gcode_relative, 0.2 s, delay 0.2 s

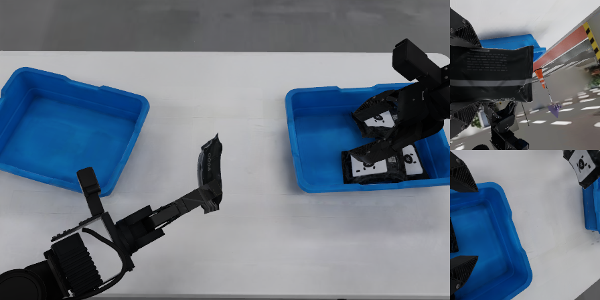R 534 -238 149, 5 60 -80, 97 -21 -10, 83. L 411 16 155, 58 -80 -12, -20 -29 93, 70. Camera 129 -21 845, 46 2 -89, 5 -100 0

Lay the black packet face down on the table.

T1 G91 G1 X11.8 Y-23.5 Z-12.3 A-5.1 B-3.5 C5.7 S84.4
T2 G91 G1 X2.0 Y3.7 Z-8.5 A6.2 B1.2 C0.4 S29.5
